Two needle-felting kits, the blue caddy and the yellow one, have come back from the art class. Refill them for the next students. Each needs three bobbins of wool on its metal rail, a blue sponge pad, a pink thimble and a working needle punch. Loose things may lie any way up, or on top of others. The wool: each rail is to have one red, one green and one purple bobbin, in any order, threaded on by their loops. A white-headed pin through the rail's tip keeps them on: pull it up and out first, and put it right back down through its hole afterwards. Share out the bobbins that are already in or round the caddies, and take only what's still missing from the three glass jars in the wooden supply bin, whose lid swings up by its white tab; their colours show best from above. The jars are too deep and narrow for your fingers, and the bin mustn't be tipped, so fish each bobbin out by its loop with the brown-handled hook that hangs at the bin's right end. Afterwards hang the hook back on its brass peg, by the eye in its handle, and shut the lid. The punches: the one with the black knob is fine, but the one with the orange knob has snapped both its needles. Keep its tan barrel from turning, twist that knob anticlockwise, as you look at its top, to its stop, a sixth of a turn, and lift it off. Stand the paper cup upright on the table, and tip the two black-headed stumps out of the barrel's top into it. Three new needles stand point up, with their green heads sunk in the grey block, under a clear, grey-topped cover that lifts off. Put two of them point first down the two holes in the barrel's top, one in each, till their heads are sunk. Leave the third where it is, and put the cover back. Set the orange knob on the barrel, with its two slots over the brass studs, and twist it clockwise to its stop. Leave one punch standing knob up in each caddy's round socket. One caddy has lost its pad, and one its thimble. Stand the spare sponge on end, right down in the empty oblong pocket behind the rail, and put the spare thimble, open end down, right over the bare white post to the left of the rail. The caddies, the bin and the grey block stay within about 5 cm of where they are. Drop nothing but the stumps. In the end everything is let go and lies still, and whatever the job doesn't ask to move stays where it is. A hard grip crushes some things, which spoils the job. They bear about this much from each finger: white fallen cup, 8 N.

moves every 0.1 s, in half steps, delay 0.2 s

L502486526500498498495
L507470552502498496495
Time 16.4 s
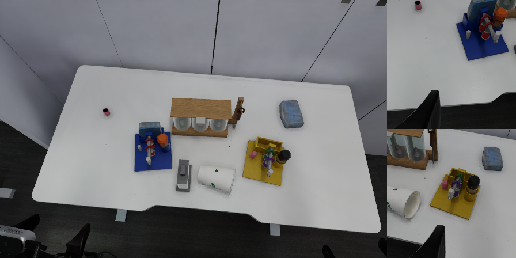C565 R574625249495557582599495509100 L433629258515567573599496484100

L509456574504496496500
L508460562506496495500
L508462566506496495495
L508466572504498496495
L508464586503498494500
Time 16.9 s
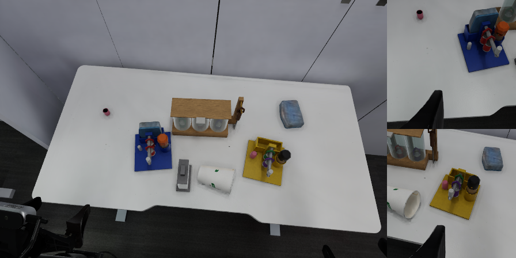C565 R574625249495557582599495509100 L433624267514566573599494486095

L506470566506498495500
L506474570506496495495
L503478576506494495495
L504478590504494496500
L502482570506496495500
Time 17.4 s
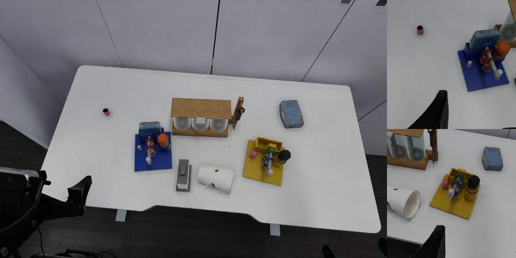C565 R574625249495557582599495509100 L434620280514565574599492488088

L503488572506494495495
L501492578506496495495
L502494592503494494500
L502492570506496495500
L498498570506494495500
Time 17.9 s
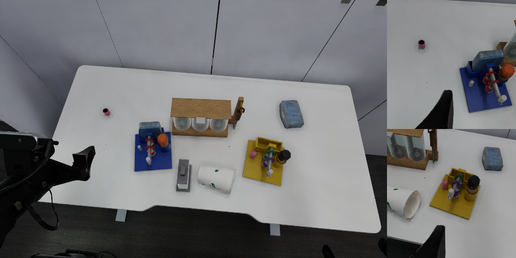C565 R574625249495557582599495509100 L435619295513565575599490492083

L497506577506492495500
L496510591504492496500
L496504571504494496500
L494510569506494497492
L493518573506492497492
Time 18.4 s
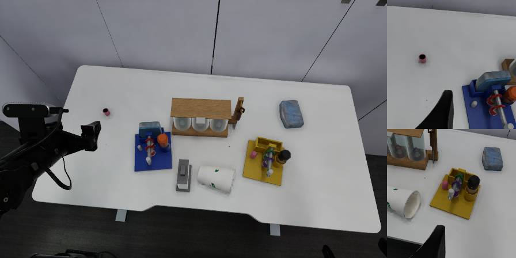C565 R574625249495557582599495509100 L434621310511564576599489495082

L492522585506492497495
L494514567504494498500
L492520563504492498495
L488528569506492497500
L487538577506490499500
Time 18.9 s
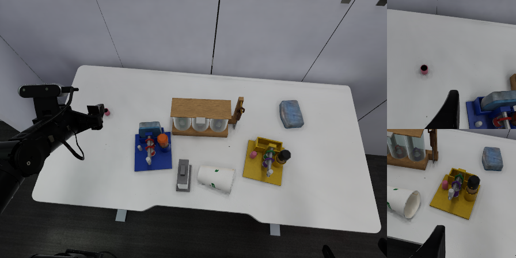C565 R574625249495557582599495509100 L433627323509564577599488499073

L489526561506492499500
L487528557506492499500
L485536562506492499500
L484548570506492499500
L487536553504494500500
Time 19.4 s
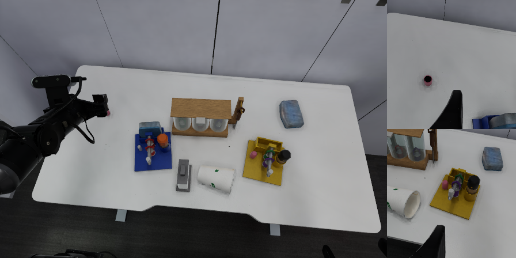C565 R574625249495557582599495509100 L431634335505563578599488504070

L486538549504492500492
L483546552506492499492
L479558558506490501500
L484542546504492502500
L484544542504492502500
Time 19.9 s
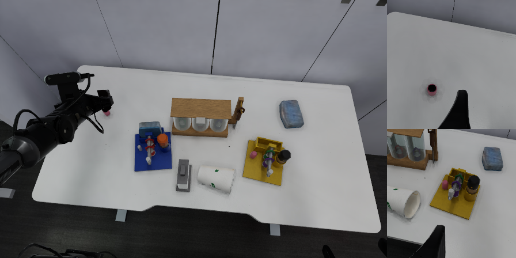C565 R574625249495557582599495509100 L429645345501562578599488508063

L480552542506492501500
L476566546506490501500
L481548536504492502500
L483548532504494504492
L481556532506492503492
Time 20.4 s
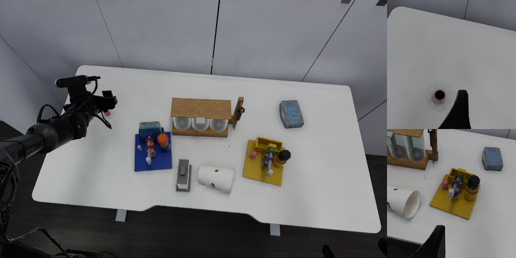C565 R574625249495557582599495509100 L425658352496562578599489513063

L475572532506492503500
L480552524504492504500
L480552520504492504500
L478558520504492504500
L476574520505492506500
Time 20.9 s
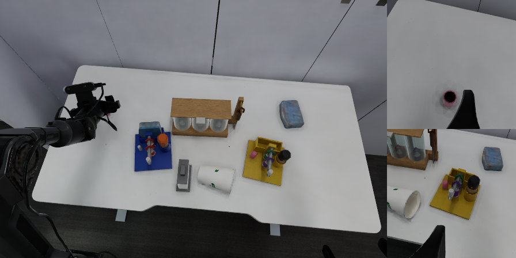C565 R574625249495557582599495509100 L422671356492561578598492517056

L479556514504494504500
L479556510504494504492
L476562506507494505492
L476570506507492505500
L480556504504494504500
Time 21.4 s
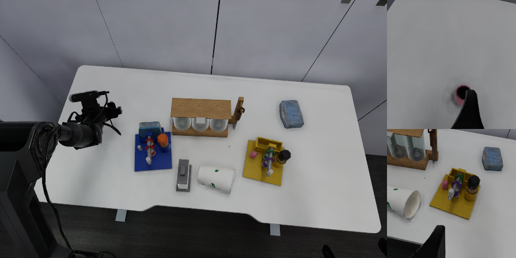C565 R574625249495557582599495509100 L419685358487561578598495520050

L482546502504494504500
L484538501504494504500
L484536499504494504500
L486530499504496502500
L488524499
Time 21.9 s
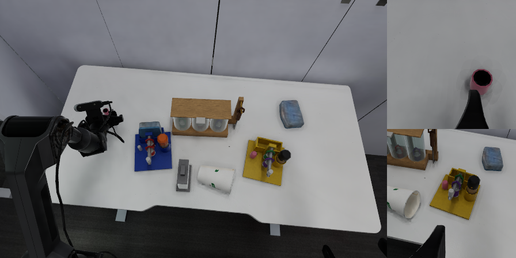C565 R574625249495557582599495509100 L416697357483560578597498523048

L488520501504496502500
L490516503
L492516503
L494514501
L492516501502498502500
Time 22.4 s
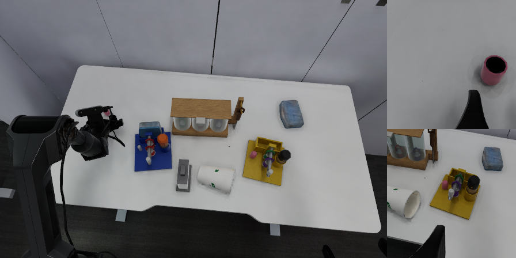C565 R574625249495557582599495509100 L414702356481559578597499524048

L494510503
L494504505
L494500505
L496500504
L496500502
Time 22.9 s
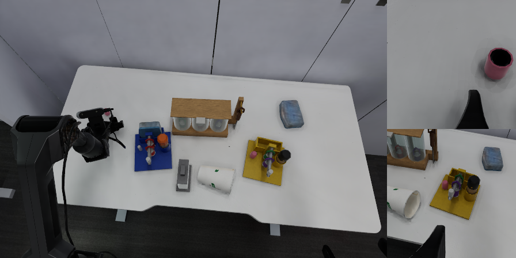C565 R574625249495557582599495509100 L414704356480559578597500525048

L494500503
L496500502
L496500502
L496500502
L496500502
L496500502
L496500502
L496500502
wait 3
L496506520
L495510535
L495510533500498500500
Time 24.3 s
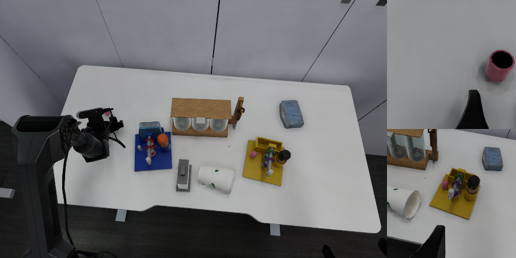C565 R574625249495557582599495509100 L413704357480558579597499525048

L496518524
L496524518
L497524516
L497522512
L497518508
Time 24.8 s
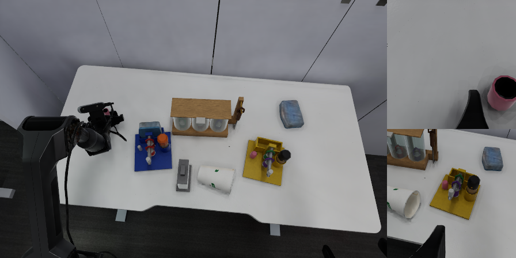C565 R574625249495557582599495509100 L412706364479556580597499526048

L497516508
L497516508
L499518510
L499516508
L500512502
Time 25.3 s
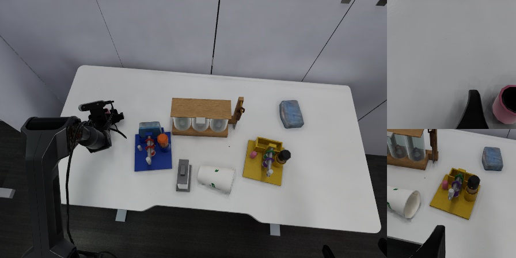C565 R574625249495557582599495509100 L411708367479556580596499526048

L502510498
L502508496
L502508496
L502508496
L502506496
L502506496
L502506496
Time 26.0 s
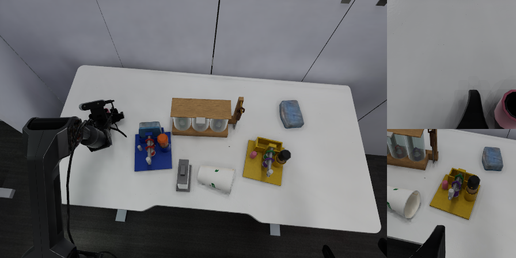C565 R574625249495557582599495509100 L411710368479556580597499526048

L502504498
L502504498
L502504498
L502504498
L502504498
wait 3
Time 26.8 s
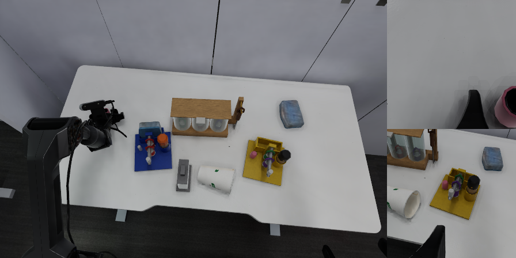C565 R574625249495557582599495509100 L411710367479557579597499526048

hold
L500500500500500500495
L500500500500500500495
L500500500500500500490
L500500500500500500490
L500500500500500500490
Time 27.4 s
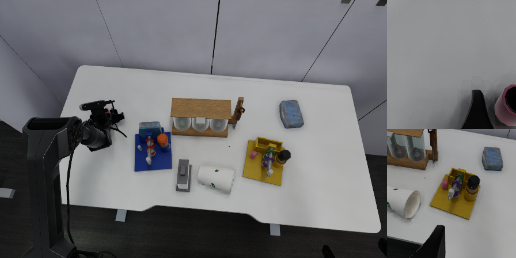C565 R574625249495557582599495509100 L411710367479558579597499526042

L500498500500500500490
L500498500500500500490
L500500500500500500490
L500500500500500500490
L500498500500500500490
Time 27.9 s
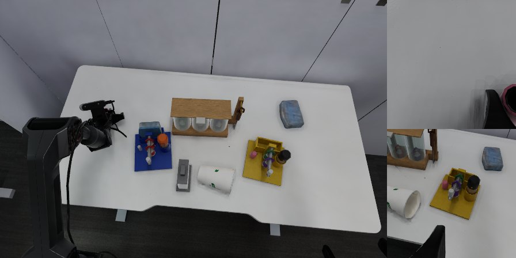C565 R574625249495557582599495509100 L411710367479558579597499526024

L500500500500500500495
L500500500500500500495
L500498500502500500495
L500500500500500500505
hold
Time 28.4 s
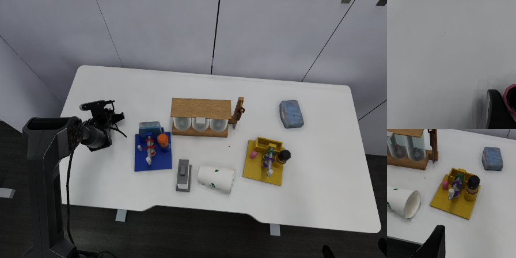C565 R574625249495557582599495509100 L411710367479558579597499526022

hold
L500470498
L500440498
L494430474488486483500
L488434451479474466500
L483458427467462451500
L482478413461456443500
L484488409458454440500
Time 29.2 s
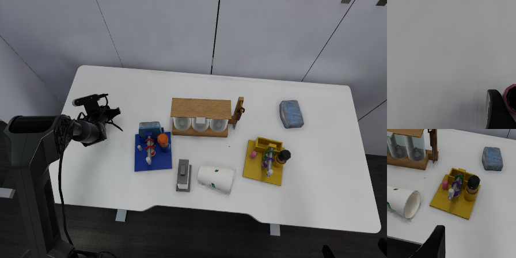C565 R574625249495557582599495509100 L410700363479565573594492534022

L486492407458454440500
L488496429468464457500
L489500449478478474500
L493500450479480472500
L495498442474474462500
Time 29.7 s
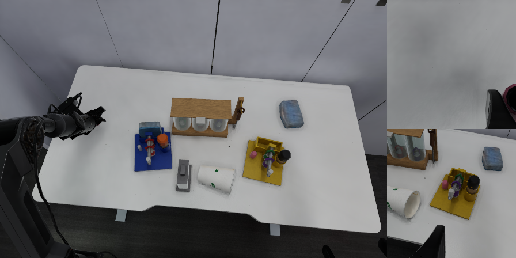C565 R574625249495557582599495509100 L406698348489587548572473564022

L494498428469464449500
L491502422465458443500
L491506421463458441500
L491510419461456441500
L492518414459454441500
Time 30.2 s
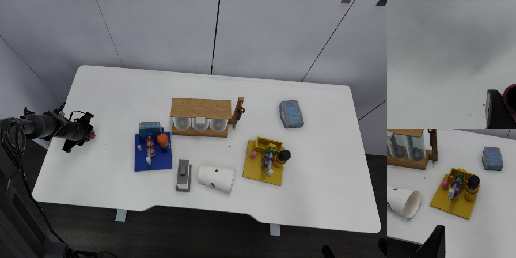C565 R574625249495557582599495509100 L404699335508595529547471583022

L494526408456454440500
L496528408456454438500
L496526410458456438500
L497536428465464449500
L501548446472472460500
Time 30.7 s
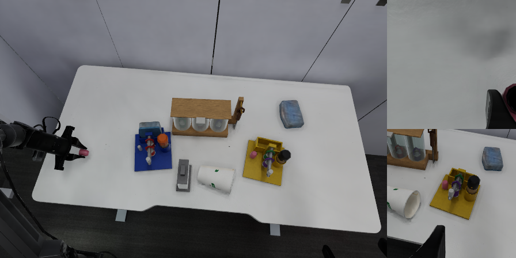C565 R574625249495557582599495509100 L400703319539591510508486599022

L507546469484484477500
L511538485493492487500
L509520493497498494500
L506508497
L504502498
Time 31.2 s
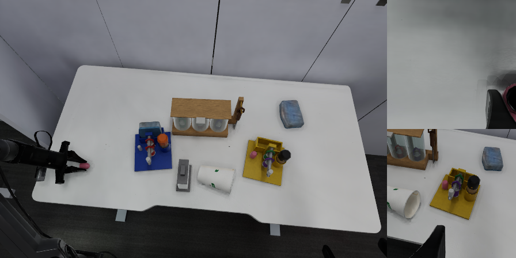C565 R574625249495557582599495509100 L399712311556583505491500600022

hold
L504500498
hold
hold
hold
L504500498
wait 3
L502500498498500498519
L502500498498500498519
L502500498500500498511
hold
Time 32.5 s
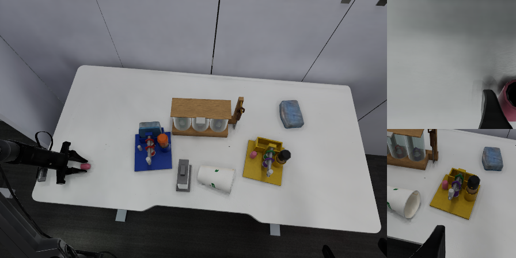C565 R574625249495558582599495509100 L399712311556582505491500600034

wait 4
L488474499
L476452498
L471432493500510504500
L471424489499520508500
L496444474499544510500
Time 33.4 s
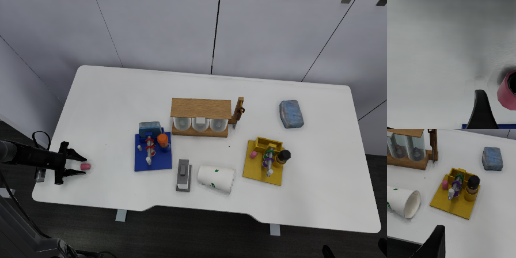C565 R574625249495558582599495509100 L399709310558581505491500600039

L517468462497564512500
L528484455497578514500
L534490451497586514500
L526488451497586512500
L516486452497586512500
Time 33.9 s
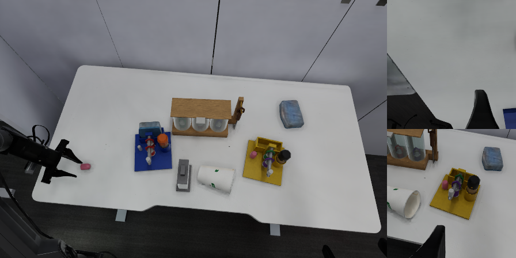C565 R574625249495558582599495509100 L399701304551585485525502597039

L505484463497586510500
L497482472497584508500
L492482481495584509500
L489482487495586509500
L489484491495586509500
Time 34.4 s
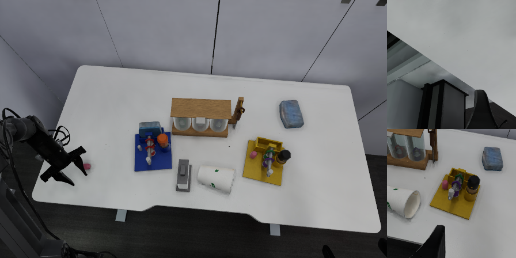C565 R574625249495558582599495509100 L403699297530586459574506567039

L488484495495586509500
L488488497495586507500
L488490501495586507500
L487496507495586507500
L487500515497586506500
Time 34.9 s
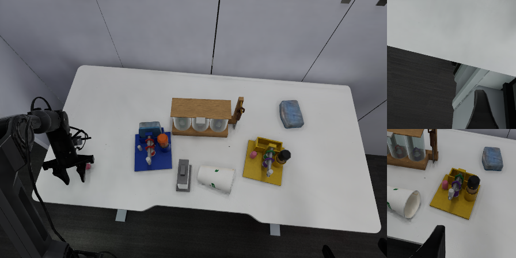C565 R574625249495558582599495509100 L402697294499584446598511514039

L488504523498586504500
L488506527498586504500
L493508533496586502500
L495508539496586502500
L504510548494588501500
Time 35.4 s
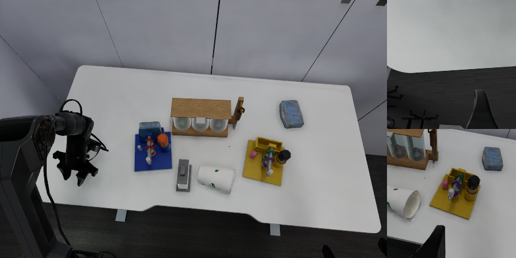C565 R574625249495558582599495509100 L400698295466581451590512457039

L513512553492588501500
L523516556490588499500
L531518555488586499500
L539520553486586497500
L547520552484586499500
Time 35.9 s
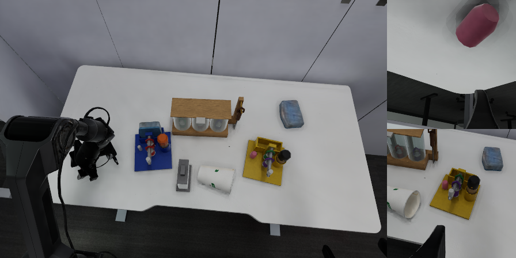C565 R574625249495558582599495510100 L401700303443578473551508414039

L535516537488560499500
L522510520494534499500
L509506507498514498500
L506506503500508498500
L506506503500506496500
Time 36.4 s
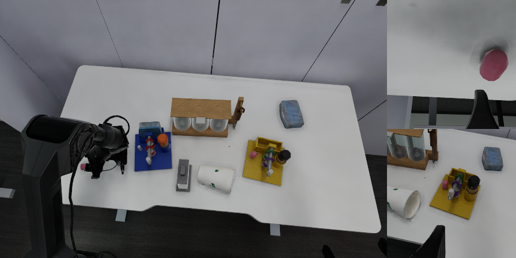C565 R574625249495558582599495510100 L406702310436576491513500401039

L508506501500506496500
L508504501
L506504501
L506504501
L506504501
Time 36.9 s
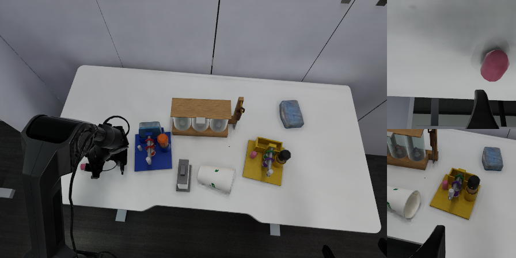C565 R574625249495558582599495510100 L406702310436577492512499401039

L506504501
L506504501
L506504501
L506502503
L504500504
L502500504
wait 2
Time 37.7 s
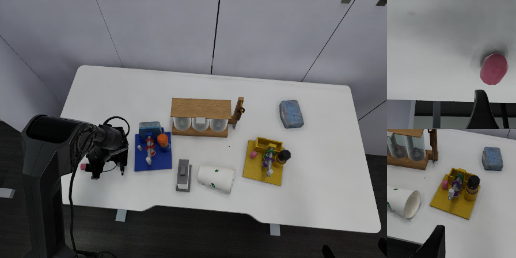C565 R574625249495558582599495510100 L407703310437577493511499401039

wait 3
L496516502500498500500
L490530503
L490530503
L486526505
L482522506
L480520504
L480518504
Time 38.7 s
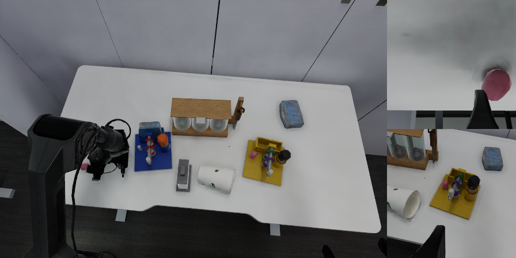C565 R574625249495558582599495510100 L406707310437577493509498400039

L484514503
L484514503
L484516503
L484516503
L488512505
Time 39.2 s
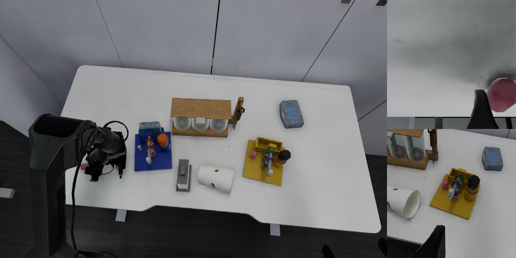C565 R574625249495558582599495510100 L403710310437577493509498400039

L492506505
L494504505
L494502505
L494502503
L494502503
L494502503
L494502503
L494502503
L496502502
hold
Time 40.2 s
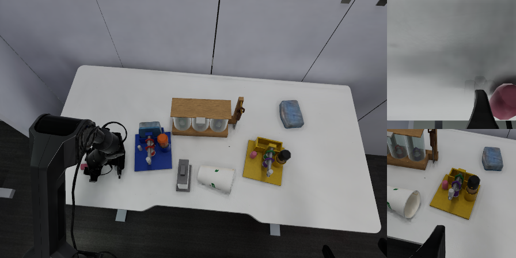C565 R574625249495558582599495510100 L402712310437577493509498400039

hold
hold
L500500500500498502495
L500500500500500502495
L500500500500500500490
L500498498500500500490
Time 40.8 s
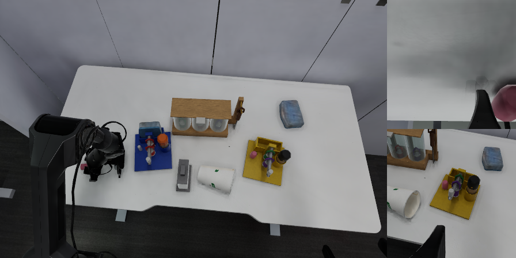C565 R574625249495558582599495510100 L402712310437577493511499401037

L500498498500500500490
L500498498500500500490
L500498498500500500490
L500498498500500500490
L500498498500500500495
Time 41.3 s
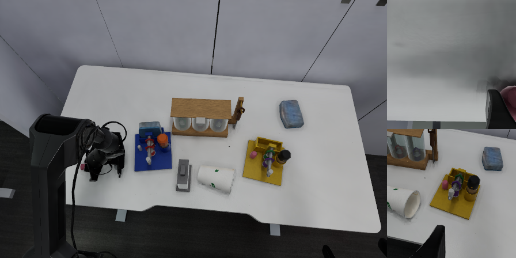C565 R574625249495558582599495510100 L402712310437577493511499401022

L500498498500500500495
L500498498500500500495
L500498500500500500505
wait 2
L500472500
L500444500
L504418504502500496500
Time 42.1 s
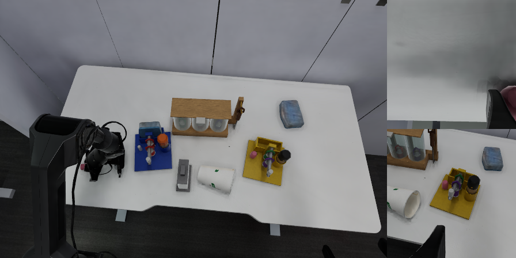C565 R574625249495558582599495510100 L402712310437577493511500401021

L506406503503498494500
L524444520518494474500
L541486534530492457500
L557524549541490442500
L567538556544490436500
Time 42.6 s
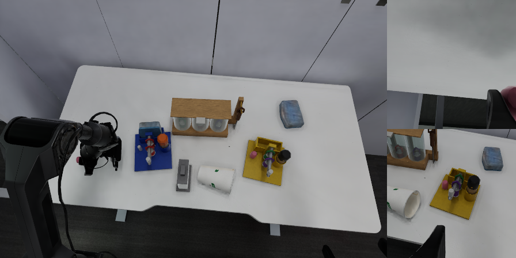C565 R574625249495558582599495510100 L404699313444583498512506401021

L575532555544488432500
L581520555542488430500
L589500548536488428500
L594486542532488427500
L597466533527488423500
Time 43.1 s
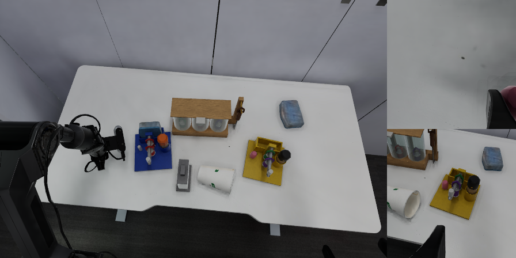C565 R574625249495558582599495510100 L417705323484597521528524407021

L597452525521488422500
L594436514515490420500
L593426504513492419500
L590424500511492417500
L588426498511492417500
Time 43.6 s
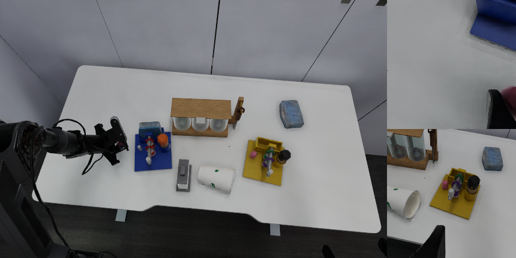C565 R574625249495558582599495510100 L434699328531588536549518415021

L566478500509494439500
L542532500505496461500
L520558500502498482500
L509554505503498492500
L503526514506498495500
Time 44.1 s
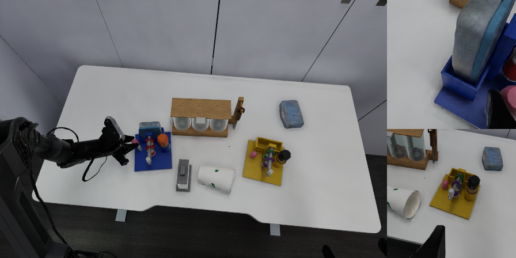C565 R574625249495558582599495510100 L448694326562566541557498418021

L501508514506498497500
L501498514
L501498512
L501498510
L501498510
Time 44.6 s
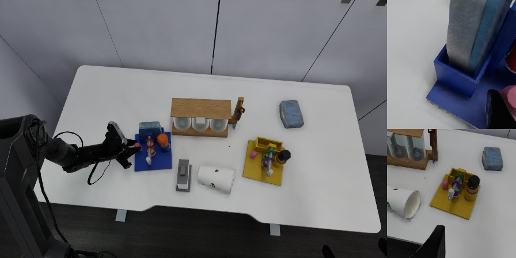C565 R574625249495558582599495510100 L448700326563565542557497418021

L501498510
L501498510
L501498510
L501498510
L503498508
L503498506
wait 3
L502504500
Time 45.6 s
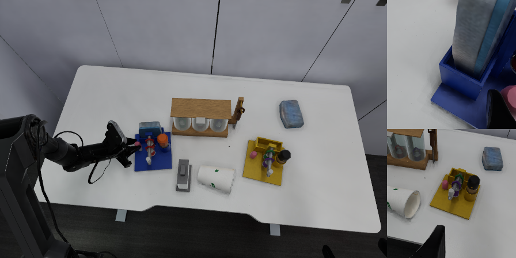C565 R574625249495558582599495510100 L448699327563564543558498419021

L502506500
L502510500
L500512502
L500514502
L500516500
L500514500
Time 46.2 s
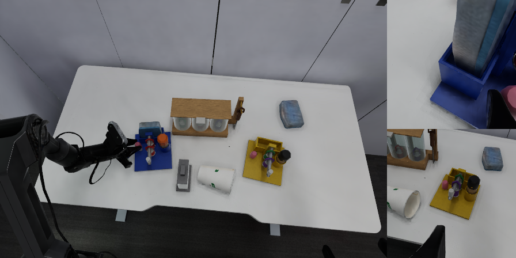C565 R574625249495558582599495510100 L448701327563564543558498419021

L500514500
L500516500
L500514500
L500514500
L500516500
